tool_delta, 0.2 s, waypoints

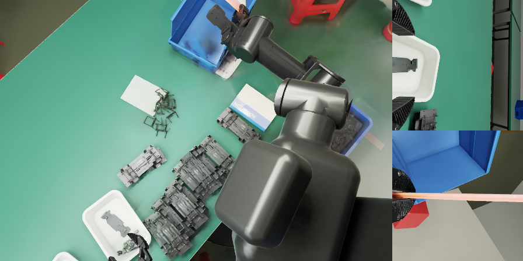R 174 945 684, 18 44 88, 63 -74 24, 7. L -269 1036 -195, -69 47 55, 62 0 79, 90. Camera 1224, 0 98 21, 100 0 0

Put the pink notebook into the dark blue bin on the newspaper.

R502478523504492497493 L500500500500500500501
